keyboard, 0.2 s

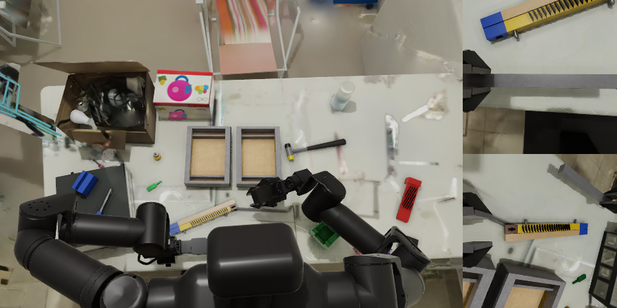R 55 1212 265, -60 80 -7, -33 -17 93, 29. L -211 1241 92, 0 100 0, 7 0 -100, 16. Camera 1308, -1 94 33, 100 1 0

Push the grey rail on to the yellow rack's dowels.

R> d4 r4 s1 k5 e6 j1 L> x16
